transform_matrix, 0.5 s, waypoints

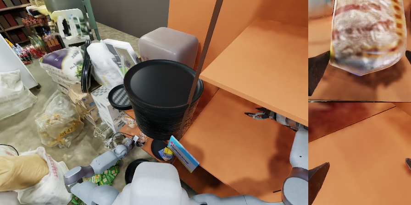R 537 -575 605, 69 42 -59, 49 -87 -5, 101. L 579 159 40, 69 -43 -58, -53 -85 0, 98. Camera -70 2 1305, 67 4 -74, 7 -100 1
right matrix: 0.533 0.485 0.693 0.537 0.253 -0.873 0.417 -0.575 0.807 -0.047 -0.588 0.605; gripper: 0.101
left matrix: 0.494 -0.531 0.689 0.579 -0.306 -0.848 -0.434 0.159 0.814 0.004 -0.581 0.040; gripper: 0.098

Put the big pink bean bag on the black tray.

left matrix: 0.487 -0.531 0.694 0.623 -0.309 -0.848 -0.432 0.132 0.817 -0.004 -0.577 0.055; gripper: 0.101
